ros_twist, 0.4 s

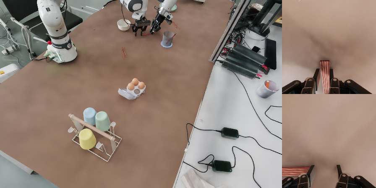R 328 -16 14, -3 -4 -100, -70 -72 5, 48. L 414 76 15, -31 -31 -90, 72 -70 0, 22. Camera 848 -1139 871, -21 54 -82, 89 44 6

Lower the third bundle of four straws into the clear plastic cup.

right_twist: {linear: {x: 0.000, y: -0.002, z: 0.000}, angular: {x: 0.00, y: 0.00, z: 0.00}}
right_gripper: {position: 0.047}
left_twist: {linear: {x: 0.000, y: 0.000, z: 0.000}, angular: {x: 0.00, y: 0.00, z: 0.00}}
left_gripper: {position: 0.022}
